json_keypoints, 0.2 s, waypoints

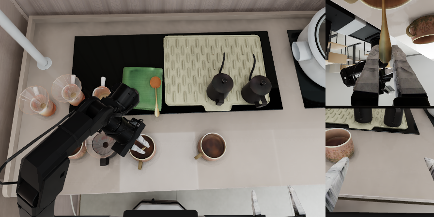R 130 -322 136, 98 7 -17, 7 -100 4, 101. L 255 47 132, -30 -51 -81, 84 -55 4, 16. Camera 154 -1 853, 30 -1 -95, 0 -100 1
{"right": {"points": [11.9, -329.7, 156.6, 125.3, -261.4, 133.5, 134.3, -382.0, 137.9]}, "left": {"points": [291.1, 108.1, 229.1, 270.7, 36.7, 133.1, 240.3, 56.6, 131.6]}}

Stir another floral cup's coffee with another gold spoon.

{"right": {"points": [11.9, -329.7, 156.6, 125.3, -261.4, 133.4, 134.3, -382.0, 137.8]}, "left": {"points": [274.7, 105.1, 232.5, 248.8, 38.0, 136.0, 232.0, 48.9, 135.0]}}
